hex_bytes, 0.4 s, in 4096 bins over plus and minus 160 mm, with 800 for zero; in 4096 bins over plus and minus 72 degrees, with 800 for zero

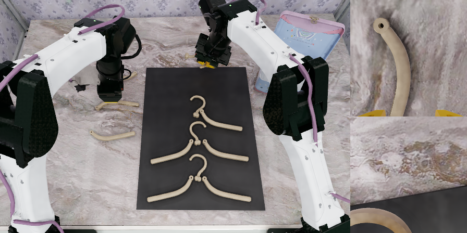R 80 652 509, -18 96 21, 93 24 -29, 8. L -202 642 399, -21 98 5, -11 -7 99, 29. Camera 704, -2 90 44, 100 2 0

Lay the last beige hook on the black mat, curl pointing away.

8008018037F57FA325FFF7FB7F9810804801805AD9
